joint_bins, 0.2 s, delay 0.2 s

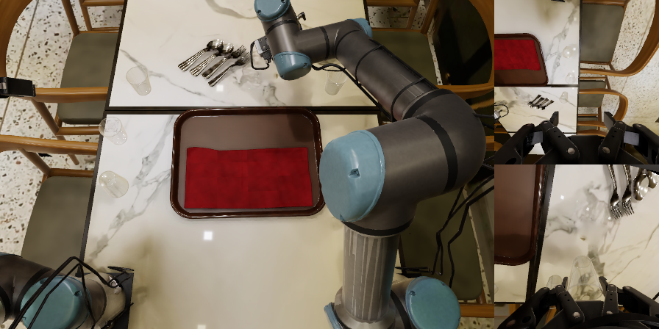R joints 106 -56 83 -127 -114 87, 691 -162 119, 27 -34 -90, 94 31 16, 65. L joints 72 -125 112 -103 -82 -16, 379 438 416, 47 -1 -88, 0 100 -1, 87. Camera 25 -6 978, 35 0 -94, 0 -100 0

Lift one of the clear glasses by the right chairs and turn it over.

124 114 146 98 167 138 70 128 128 128 128 128 128 254
